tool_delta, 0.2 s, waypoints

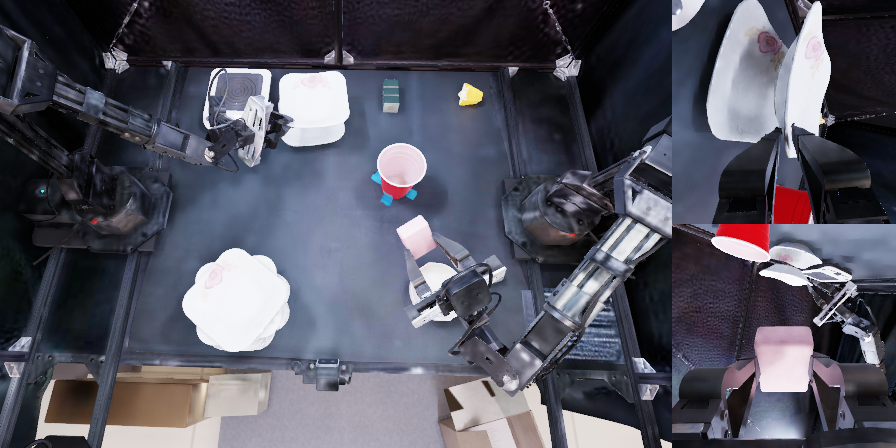R 125 569 180, -44 17 88, -86 21 -47, 35. L -112 702 499, 59 48 65, 33 -88 35, 7. Camera 805, -1 94 35, 100 1 0

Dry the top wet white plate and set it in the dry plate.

R500500500500500500465 L503485508504503499493
